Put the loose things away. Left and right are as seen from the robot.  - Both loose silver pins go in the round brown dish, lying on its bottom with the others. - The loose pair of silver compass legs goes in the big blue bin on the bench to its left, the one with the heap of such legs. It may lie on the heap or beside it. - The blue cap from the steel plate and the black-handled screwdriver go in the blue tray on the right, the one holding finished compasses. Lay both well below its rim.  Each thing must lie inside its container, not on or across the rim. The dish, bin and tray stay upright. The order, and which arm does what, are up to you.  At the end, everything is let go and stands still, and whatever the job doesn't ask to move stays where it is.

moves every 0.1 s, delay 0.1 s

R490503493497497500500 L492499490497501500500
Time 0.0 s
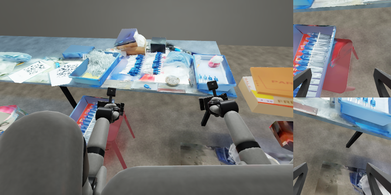C547 R583654387510565576598480504089e576604268 L446658383488566574598519500089e457605266

R479509485494495499500 L485498481495502500500
R463514475489491498492 L473496466491503500489
R455522465485489498492 L464502451487503500489
R452521462485487498490 L459502445486503501487
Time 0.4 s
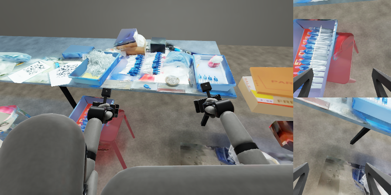C547 R572656382505571570597480514083e576605267 L439656375490572569598518496081e451604260

R453520462485487497494 L460501445485504501493
R452520462485487497490 L461500445485504500488
R452519463485487497494 L461499446485504500492
R452518463485487497491 L464500448486505500489
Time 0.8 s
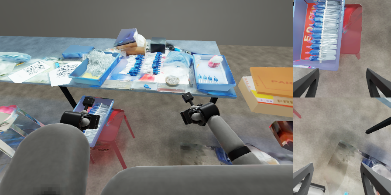C547 R551663367495584554592482536070e576605265 L422655354492584554598517489065e438599248

R453516466485487497494 L467500450486505500494
R452516466485487497490 L472500457488504501492
R449516466485487498494 L478500464490503500495
R451514468486488498491 L487502473492503499495
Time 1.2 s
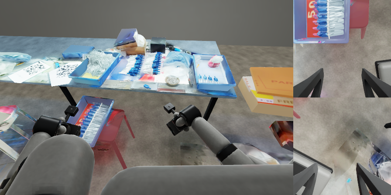C547 R530670352490593535582488555057e573604269 L407653336493592539597515483053e427592239

R455513470487489497495 L490502479494502500500
R462511475489491498494 L497502489497501499500
R467509478491492499500 L501502495
R478507484493494498500 L504502497
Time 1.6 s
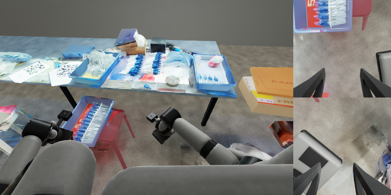C547 R513675341488598517573496568048e565602275 L403653330493594534597514481050e424588236

R483506486494495498500 L504502498
R492503492497497499500 L504502498
R498501495 L503501499
R502502497
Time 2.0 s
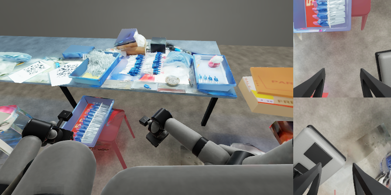C547 R506676338488599512569500572047e560600278 L403654330494594534597514480050e424588235

R502502496
R502502496
R502502496
R501502496
R501501498
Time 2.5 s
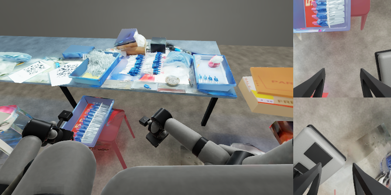C547 R506677337489599511569500572047e560600278 L404654330494594534597513480050e424588236

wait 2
B505500501
B510500501
B515500501
B518500501
B519500501
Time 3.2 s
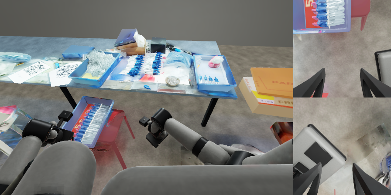C546 R504677338489599511569500572047e558600279 L402654332494594534597513479050e422588237

B519501501
B519501502
B519501502
B519501502
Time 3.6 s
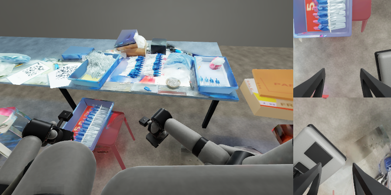C546 R500677339489599511569500572047e554601280 L397654332494594534597513480050e418589238

B519501501
B519501501
B519501501
B519501502
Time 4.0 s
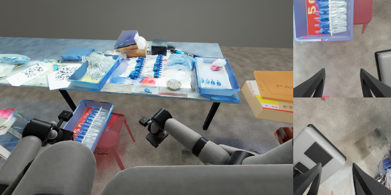C547 R505677338489599511569500572047e559600279 L402654331494594534597513480050e423588237

B519501502
B519501502
B519501501
B519501501
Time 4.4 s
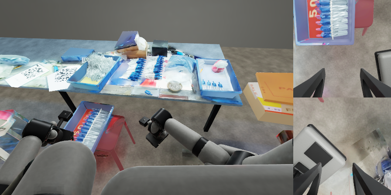C547 R507676340489599511568500573047e562600281 L405653332494594534597513480050e426588238

B519501501
B519501502
B519501502
B520501501
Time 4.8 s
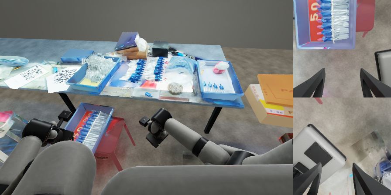C547 R501679334489599511570500572047e555602275 L399656328495594534597513479050e418590234

B520501501
B520501501
B519501501
B519501502
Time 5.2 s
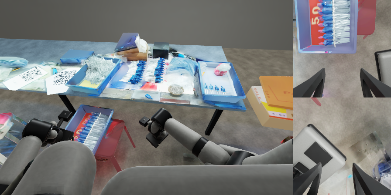C547 R503680338489599511570500571047e556604278 L400657332495594534597513478050e419592238

B519501502
B519501502
B519501502
B519501501
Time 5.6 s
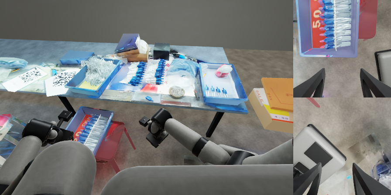C547 R503676337489599511569500572047e557600278 L400653330494594534597513479050e421587236

B519501501
B519501501
B519501502
B519501501
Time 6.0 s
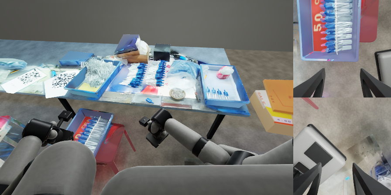C546 R502674337489599511569500572047e556598278 L400651330494594534597513480050e420586236

B519501501
B519501502
B519501502
B519501501
